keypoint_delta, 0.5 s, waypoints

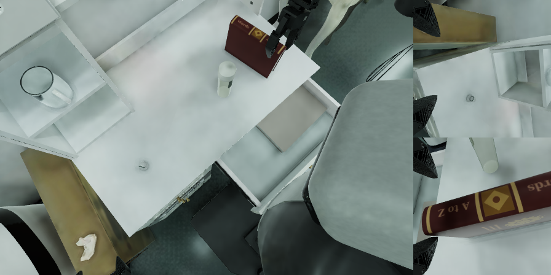R 250 724 497, -15 92 -36, 75 34 56, 92. L -274 657 -155, -28 60 75, 93 -1 36, 92. Camera 865, 0 97 26, 100 0 0

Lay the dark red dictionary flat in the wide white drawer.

R409425562590547521551480577
